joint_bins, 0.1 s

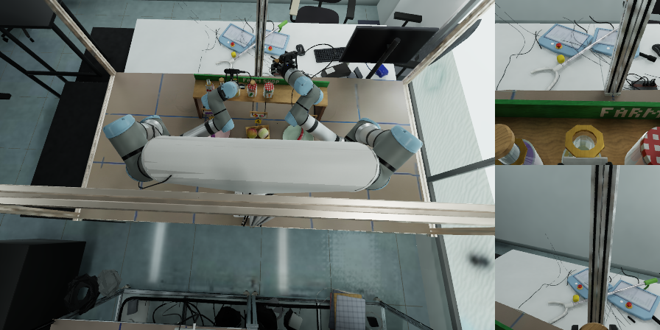R joints 51 -46 111 -69 83 40, 664 -96 544, 83 36 -43, 39 -92 0, 31. L joints -45 -134 -108 -87 -85 -61, 635 145 368, 66 -2 -75, -2 -100 1, 40. Camera -233 23 1540, 29 2 -96, 4 -100 -1

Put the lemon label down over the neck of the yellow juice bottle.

128 128 128 128 128 128 52 128 128 128 128 128 128 84
